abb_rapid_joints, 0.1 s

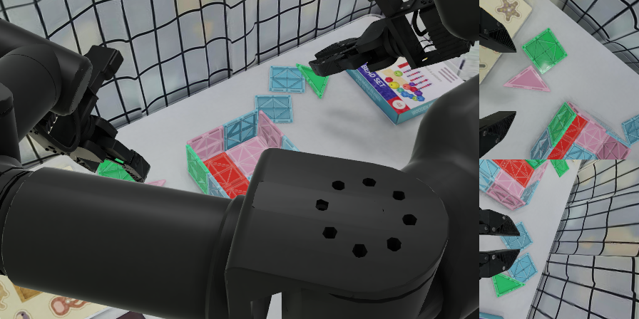R joints -2 -42 7 -127 -53 60 -11, 492 -202 157, 69 32 -65, 42 -91 1, 21. L joints -91 41 -111 -81 68 47 -29, 512 199 94, 6 -32 -95, -83 -54 13, 87. Camera -108 381 872, 53 -36 -77, -56 -83 0
T_ROB_R: MoveAbsJ [-2.1,-41.8,6.9,-126.8,-52.7,59.8,-11.4], vmax, fine, tool0;
T_ROB_R: g_MoveTo 21.0;
T_ROB_L: MoveAbsJ [-91.5,40.9,-111.2,-80.5,68.3,47.5,-29.4], vmax, fine, tool0;
T_ROB_L: g_MoveTo 86.7;

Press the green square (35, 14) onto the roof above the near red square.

T_ROB_R: MoveAbsJ [-2.2,-41.7,6.8,-126.9,-52.8,59.9,-11.6], vmax, fine, tool0;
T_ROB_R: g_MoveTo 21.7;
T_ROB_L: MoveAbsJ [-88.8,35.8,-107.3,-73.5,76.3,53.9,-20.4], vmax, fine, tool0;
T_ROB_L: g_MoveTo 87.8;
